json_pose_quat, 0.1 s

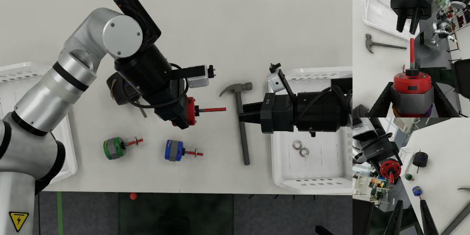R 323 -170 268, -2 88 -47, 53 -39 -75, 32. L 326 -10 296, -54 -53 -65, -77 0 63, 70. Camera 303 -3 896, 1 1 -100, 2 -100 -1
{"right": {"position": [0.323, -0.170, 0.268], "rotation": [0.498, -0.822, -0.243, -0.133], "gripper": 0.032}, "left": {"position": [0.326, -0.010, 0.296], "rotation": [0.413, 0.706, -0.573, -0.044], "gripper": 0.070}}

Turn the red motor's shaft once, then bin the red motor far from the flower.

{"right": {"position": [0.320, -0.159, 0.306], "rotation": [0.589, -0.747, -0.247, -0.183]}, "left": {"position": [0.315, -0.017, 0.296], "rotation": [0.439, 0.668, -0.599, -0.039], "gripper": 0.055}}
